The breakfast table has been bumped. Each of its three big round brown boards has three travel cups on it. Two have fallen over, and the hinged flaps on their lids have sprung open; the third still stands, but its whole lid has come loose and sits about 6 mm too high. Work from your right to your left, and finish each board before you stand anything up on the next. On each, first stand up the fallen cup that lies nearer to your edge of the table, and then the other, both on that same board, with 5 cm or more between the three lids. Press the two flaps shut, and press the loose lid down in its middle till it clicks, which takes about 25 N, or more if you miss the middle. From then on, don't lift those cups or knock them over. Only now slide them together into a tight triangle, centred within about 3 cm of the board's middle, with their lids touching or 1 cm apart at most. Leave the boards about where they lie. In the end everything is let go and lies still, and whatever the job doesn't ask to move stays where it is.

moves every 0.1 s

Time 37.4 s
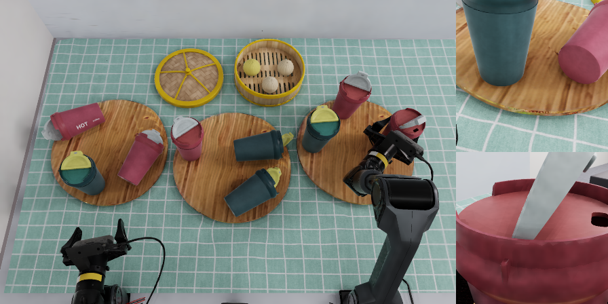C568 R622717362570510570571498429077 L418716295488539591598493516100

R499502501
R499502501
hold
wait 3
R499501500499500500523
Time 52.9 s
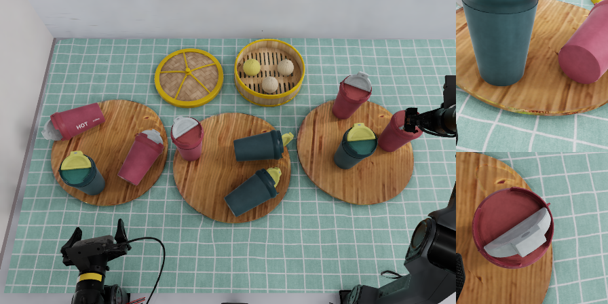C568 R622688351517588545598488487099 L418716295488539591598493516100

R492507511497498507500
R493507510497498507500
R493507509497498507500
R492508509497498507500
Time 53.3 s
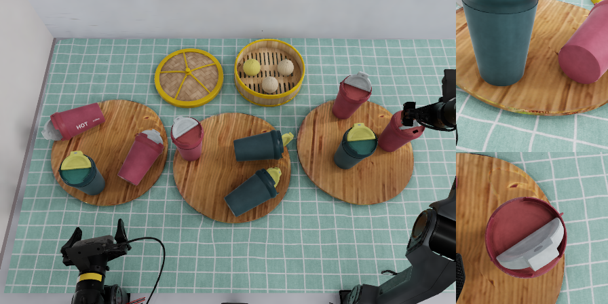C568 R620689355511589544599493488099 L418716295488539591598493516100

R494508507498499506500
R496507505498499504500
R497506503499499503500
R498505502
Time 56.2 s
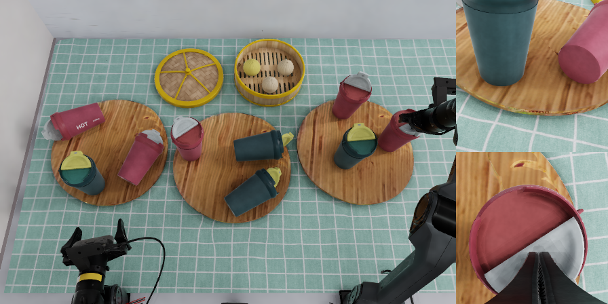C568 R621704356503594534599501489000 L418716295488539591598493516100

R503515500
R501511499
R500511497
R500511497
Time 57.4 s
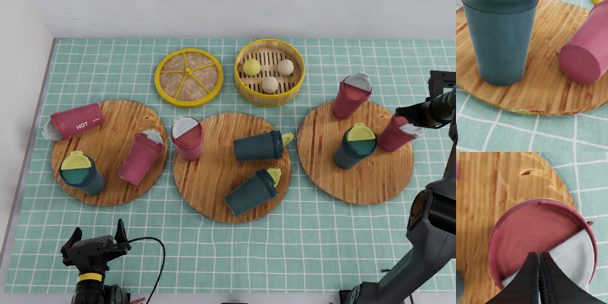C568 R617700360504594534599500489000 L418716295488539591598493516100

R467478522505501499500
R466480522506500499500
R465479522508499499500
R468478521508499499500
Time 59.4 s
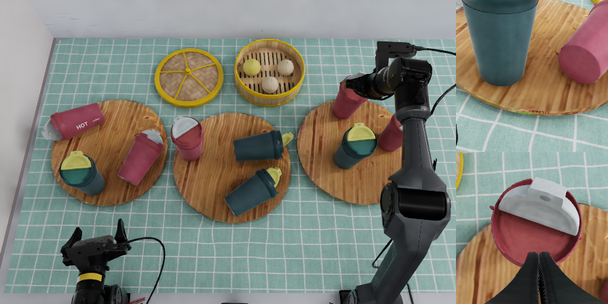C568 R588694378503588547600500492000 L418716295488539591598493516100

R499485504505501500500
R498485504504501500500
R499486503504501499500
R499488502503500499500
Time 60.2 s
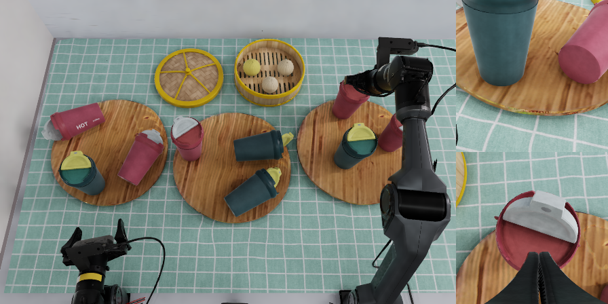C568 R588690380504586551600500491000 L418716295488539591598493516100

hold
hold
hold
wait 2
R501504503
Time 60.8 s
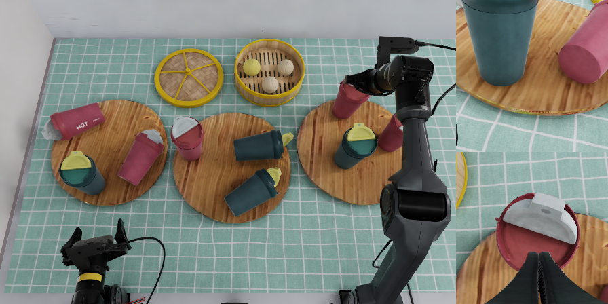C568 R588690380504586551600500491000 L418716295488539591598493516100

R501506507
R502514515
R503524521
R505533522
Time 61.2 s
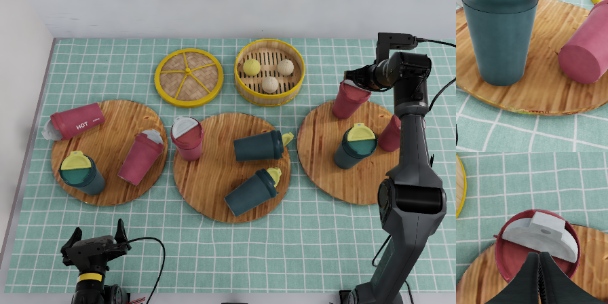C568 R589692385504585552600500491000 L418716295488539591598493516100

R506536521
R506535519497501500500
R506532518497501500500
R505528513496501501500
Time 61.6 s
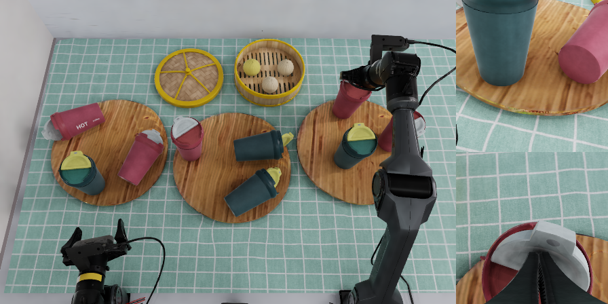C568 R590701391504586550600500491000 L418716295488539591598493516100

R503526507495500501500
R502519502495500501500
R502513500496500501500
R502512498496501501500
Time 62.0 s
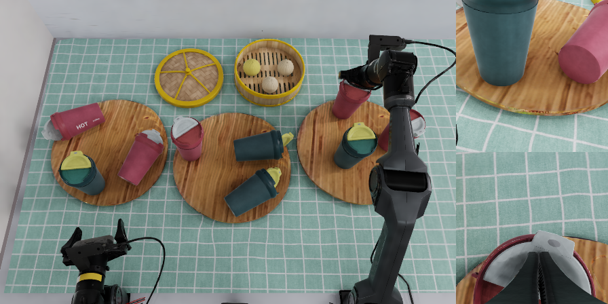C568 R590704392504587549600500491000 L418716295488539591598493516100

R502512498497501501500
R502512498497501501500
R502512498497500500500
R502503498499500500500
R502494498501501500500
R501481486
R499469474
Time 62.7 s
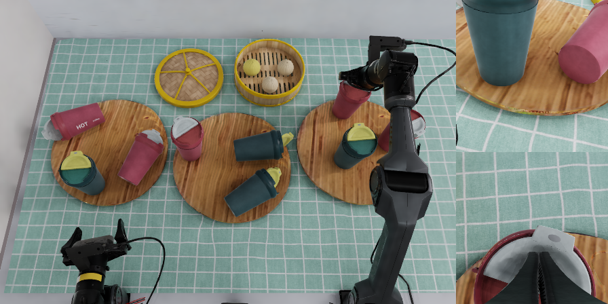C568 R590703390504588547600500491000 L418716295488539591598493516100

R498471463498500500500
R497476458497500501500
R497485455495500501500
R498491469496500501500
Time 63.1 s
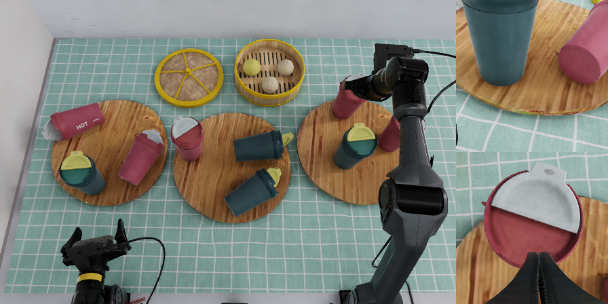C568 R589697377504590543600500491000 L418716295488539591598493516100

R498492470497500500500
R497492464497500500500
R496492457496500500500
R497490471
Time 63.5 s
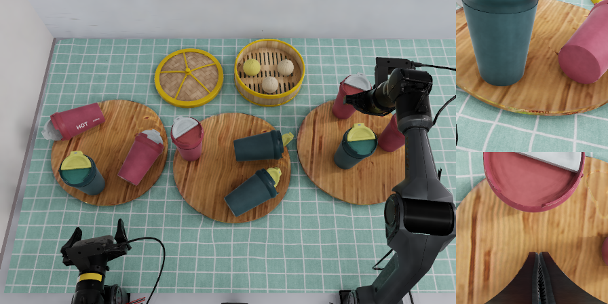C568 R587697365503593537600500490000 L418716295488539591598493516100

R497489472500499500500
R497491468500499500500
R496491466499499500500
R497490471
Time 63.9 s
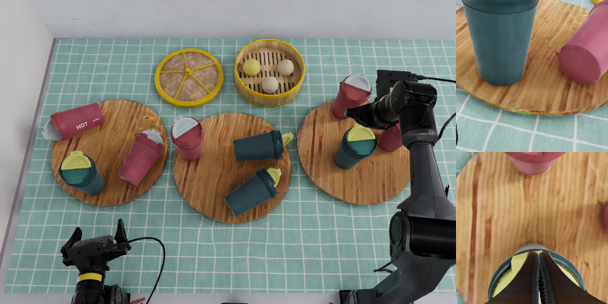C568 R586695355503594534600500491000 L418716295488539591598493516100

R498490477
R498491481
R498492485
R499492488
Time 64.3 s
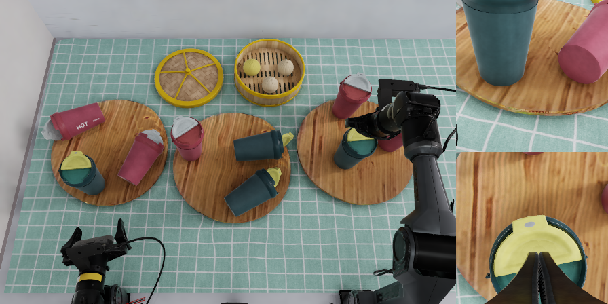C568 R585694348503594533600500491000 L418716295488539591598493516100

R499492490
R499492491
R499492492
R499493492
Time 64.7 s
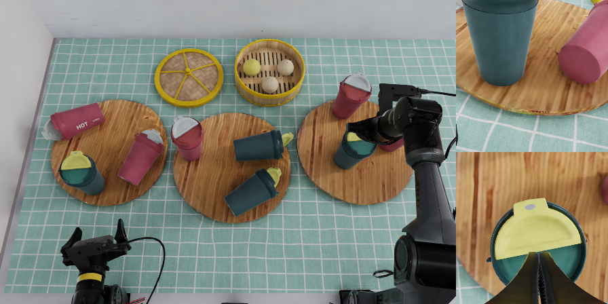C568 R585694345503594533600500491000 L418716295488539591598493516100

R499493493
R499494496
R500494498
R500494500
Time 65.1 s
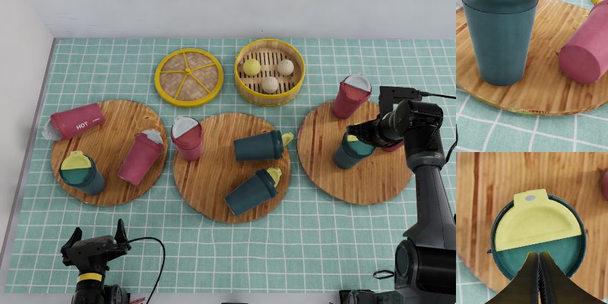C568 R584693344503594533600500491000 L418716295488539591598493516100

R500494500
R500494500
R500494500
R500495500
R500497500
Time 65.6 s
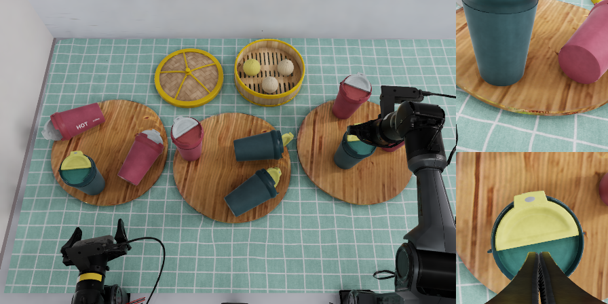C568 R585692344503594535600500491000 L418716295488539591598493516100

hold
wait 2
R500501509
R501501518
R502501532
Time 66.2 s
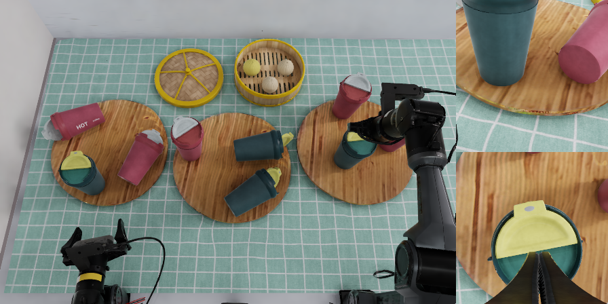C568 R585691347503593537600500491000 L418716295488539591598493516100

R502504541
R502505543
R501503543501500500500
R501501541504500500500
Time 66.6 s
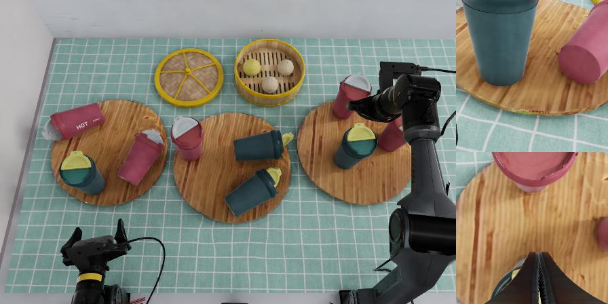C568 R587692361503592539600500492000 L418716295488539591598493516100

R500499537505500500500
R499498531505500500500
R499498527505501500500
R498499524505501500500
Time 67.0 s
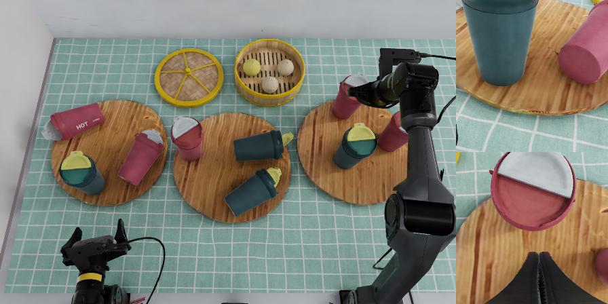C568 R588691370504590544600500492000 L418716295488539591598493516100

R498499521505500500500
R498500518504500500500
R498500515503500500500
R498500514503501500500
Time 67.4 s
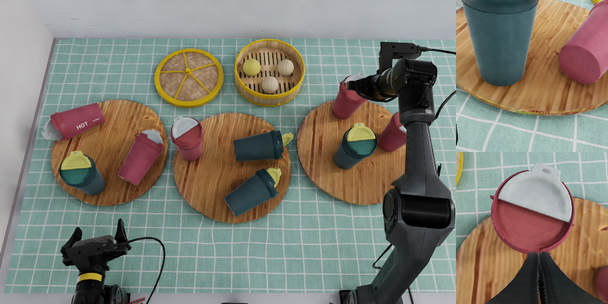C568 R589690375505588548600499492000 L418716295488539591598493516100

R497501513
R497501513503500501500
R498501512
R497501509
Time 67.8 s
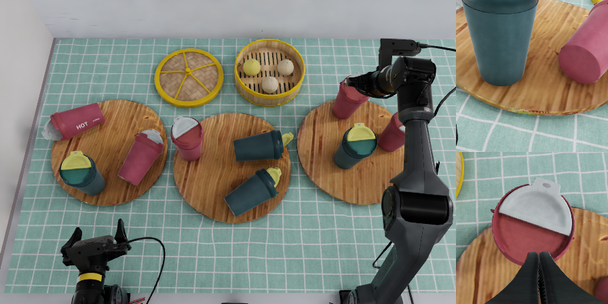C568 R589690378505587550600499491000 L418716295488539591598493516100

R498501506
R498502504
R498502504
R497502504
R498502504
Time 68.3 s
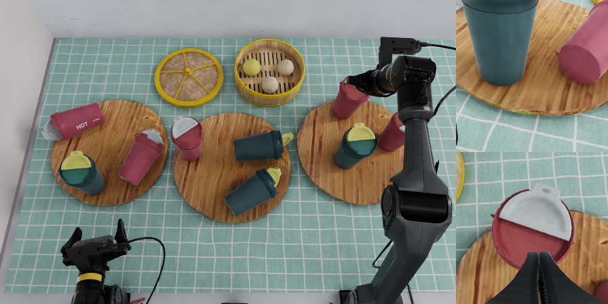C568 R589689379505586550600499491000 L418716295488539591598493516100

R498503502
R498502501
R498501500
R498500500
hold
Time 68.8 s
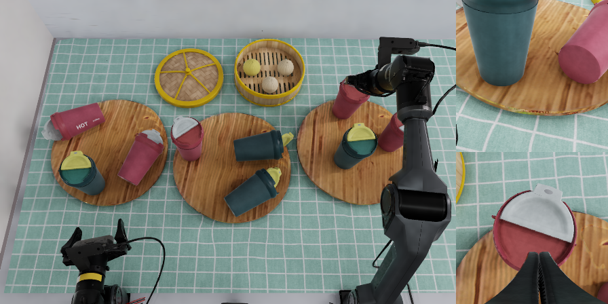C568 R588690379504586550600500492000 L418716295488539591598493516100

hold
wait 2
R499499491
R498497482498500500500
R495496469497500500500
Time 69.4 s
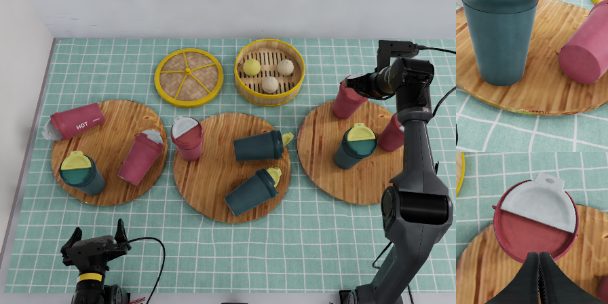C568 R588691376504588548600500492000 L418716295488539591598493516100

R493492461497499500500
R492492456496499500500
R495493470
R496497469497500501500
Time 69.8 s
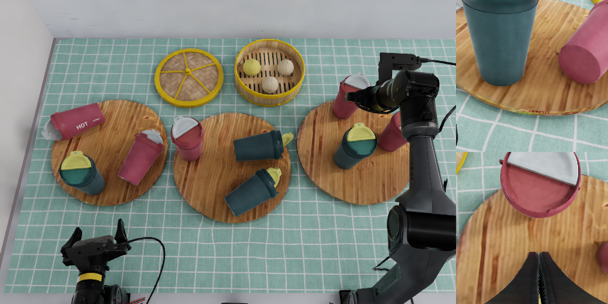C568 R586688365503589545600500492000 L418716295488539591598493516100

R497502464496501502500
R497504461495501502500
R499502466496501502500
R501502472497501501500
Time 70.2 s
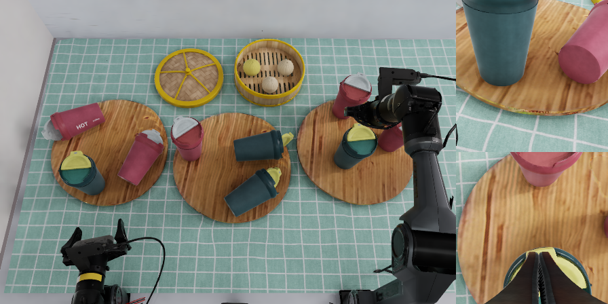C568 R584689354501591541600502492000 L418716295488539591598493516100

R503504476497501500500
R504505479496500499500
R504504482497500498500
R504503484497500498500
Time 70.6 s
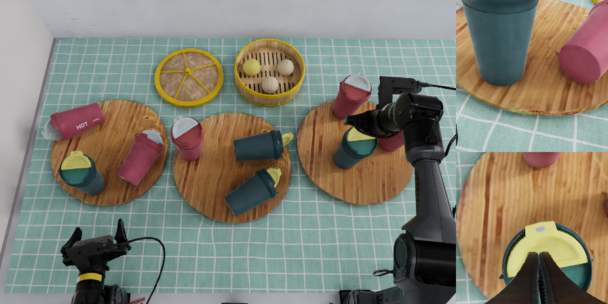C568 R583691349501592538600502491000 L418716295488539591598493516100

R504503485497500498500
R504503486497500498500
R505503485497500498500
R505503486497500498500
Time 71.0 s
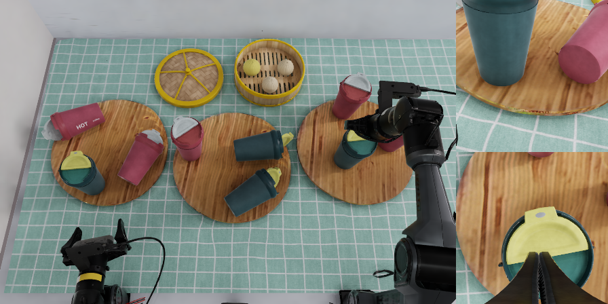C568 R583692346501593537600502491000 L418716295488539591598493516100

R505502488498500498500
R505501491
R505500493
R506500494
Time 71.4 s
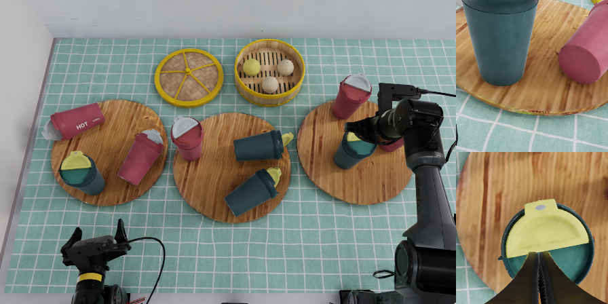C568 R583692345501593536600502491000 L418716295488539591598493516100

R506500494
R505500495
R503500497
R501500498
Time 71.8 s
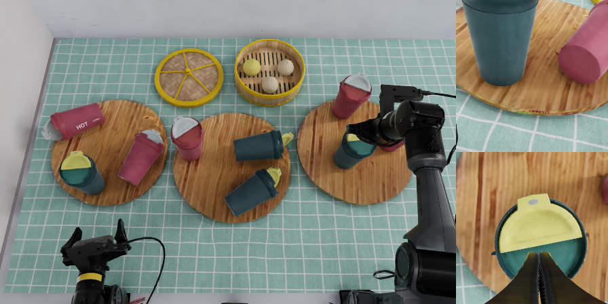C568 R584692344502593535600501491000 L418716295488539591598493516100

hold
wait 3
R500503501499499500500
R501505502498500500500
R501511503496500500500
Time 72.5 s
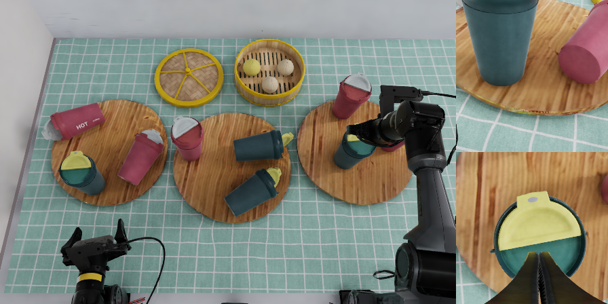C568 R584692344503594535600500492000 L418716295488539591598493516100

R501517506494500500500
R502521508493500500500
R501521509493500500500
R500520508495500500500
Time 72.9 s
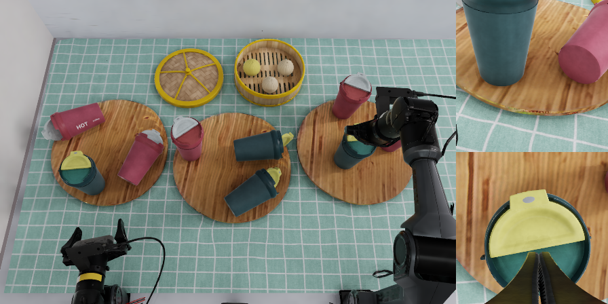C568 R585698344503596527600500491000 L418716295488539591598493516100

R500520508496500500500
R499522504495500500500
R499525501494500501500
R498534496491500501500
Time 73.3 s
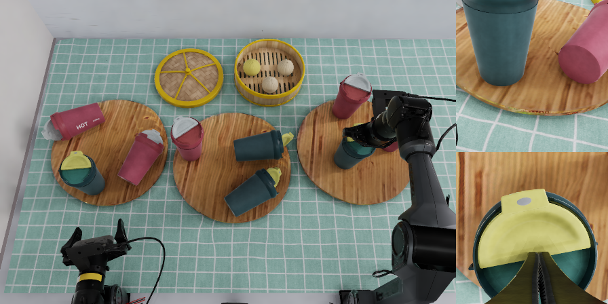C568 R585703345502597523600500491000 L418716295488539591598493516100

R497541493488500501500
R497553486484500502500
R497563480479500502500
R497566478478500502500
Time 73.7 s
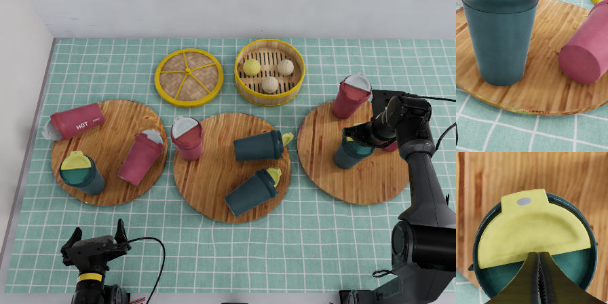C568 R585703345502597523600500491000 L418716295488539591598493516100

R497564478479500502500
R497561478479500502500
R497561478479500502500
R497561477479500502500
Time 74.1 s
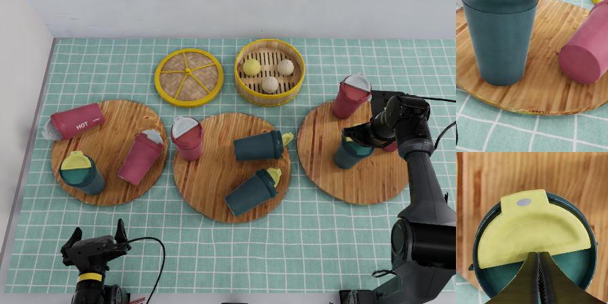C568 R585704345502598522600500491000 L418716295488539591598493516100

R497566473477500502500
R497566473477500502500
R497571469475500502500
R497571469475500502500
R497570470475501502500
R497570470475501502500
R497570470476501502500
R497570470476500502500
R497570470476500502500
R498570470475501502500
R497570470475501502500
R497570469475501502500
R497570470476501502500
R497570470476500502500
R497570470475500502500
R497570470475501502500
R500500500500500500500
hold
R500508500496500500500
R499510499495500500500
R499510499496500500500
